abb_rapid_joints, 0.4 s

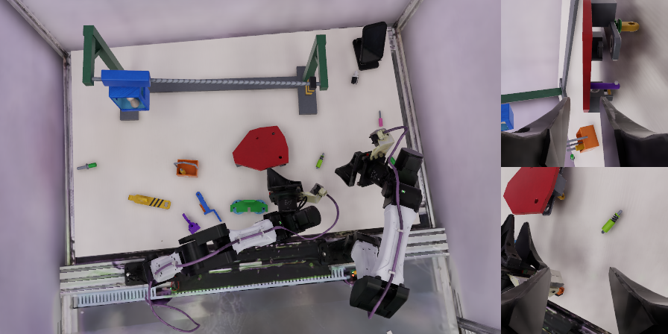R joints -25 60 50 -50 -44 -12, 239 -287 184, 62 49 -61, 20 -85 -49, 61. L joints -77 124 74 3 -67 34, 258 -80 89, 95 -5 -29, -30 -18 -94, 28. Camera 40 21 1391, 19 -3 -98, -10 -99 1
T_ROB_R: MoveAbsJ [-24.7,59.6,50.2,-49.8,-44.4,-11.9], vmax, fine, tool0;
T_ROB_R: g_MoveTo 60.6;
T_ROB_L: MoveAbsJ [-76.6,123.9,74.3,2.7,-67.1,34.2], vmax, fine, tool0;
T_ROB_L: g_MoveTo 28.4;

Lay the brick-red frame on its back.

T_ROB_R: MoveAbsJ [-24.7,59.6,50.2,-49.8,-44.2,-11.9], vmax, fine, tool0;
T_ROB_R: g_MoveTo 60.2;
T_ROB_L: MoveAbsJ [-73.1,125.9,73.2,12.5,-63.6,41.4], vmax, fine, tool0;
T_ROB_L: g_MoveTo 28.3;
